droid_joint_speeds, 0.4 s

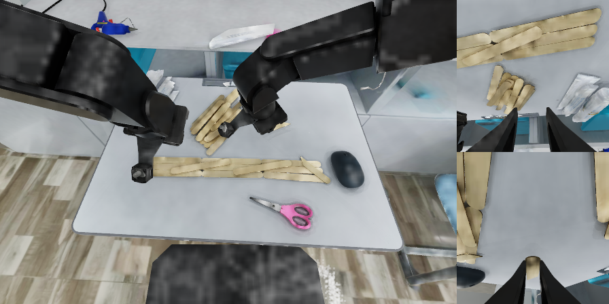R joints -86 14 117 -86 -66 35 77, 531 -75 50, 15 -33 -93, 91 41 0, 15. L joints 92 -35 -113 128 -33 -71 -4, 471 143 108, 38 -8 -92, 20 98 0, 32. Torso joints 160. Base. Camera 217 26 461, 50 0 -86, 0 -100 0

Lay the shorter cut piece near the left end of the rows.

[-0.01, 0.00, -0.02, 0.02, -0.47, -0.56, 0.17, 0.90, 0.00, 0.00, 0.00, 0.00, 0.00, 0.00, 0.00, 0.66, 0.000, 0.000, 0.000, 0.000]
